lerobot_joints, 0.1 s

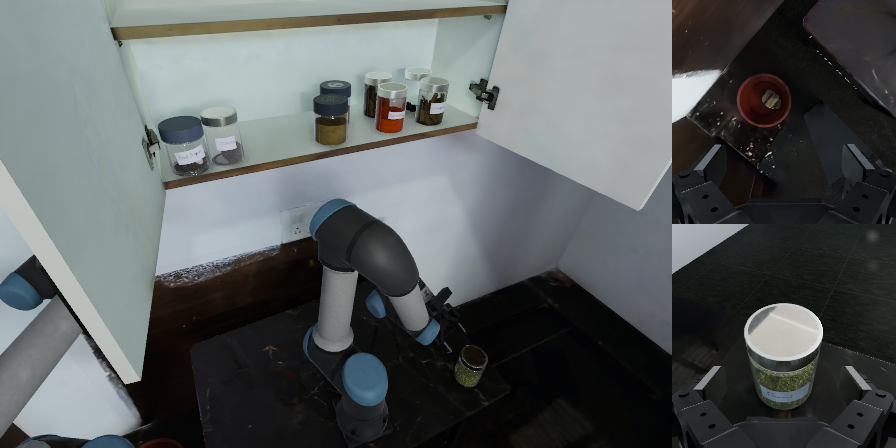R joints -248 -83 148 -165 -144 77, 68 -645 130, -71 -41 -57, -50 87 0, 85. L joints -204 -116 115 -89 -90 17, 334 303 320, -1 0 -100, -66 -75 0, 85. Camera -432 -77 1099, 75 -26 -61, -32 -95 0
{"right_j1.pos": -247.5, "right_j2.pos": -83.3, "right_j3.pos": 148.1, "right_j4.pos": -165.1, "right_j5.pos": -144.4, "right_j6.pos": 77.2, "right_grip.pos": 100, "left_j1.pos": -204.0, "left_j2.pos": -115.6, "left_j3.pos": 115.1, "left_j4.pos": -89.1, "left_j5.pos": -90.0, "left_j6.pos": 17.3, "left_grip.pos": 100}

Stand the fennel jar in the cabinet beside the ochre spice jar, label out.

{"right_j1.pos": -249.6, "right_j2.pos": -79.2, "right_j3.pos": 149.0, "right_j4.pos": -172.5, "right_j5.pos": -143.9, "right_j6.pos": 74.0, "right_grip.pos": 100, "left_j1.pos": -204.0, "left_j2.pos": -115.6, "left_j3.pos": 115.1, "left_j4.pos": -89.1, "left_j5.pos": -90.0, "left_j6.pos": 17.3, "left_grip.pos": 100}
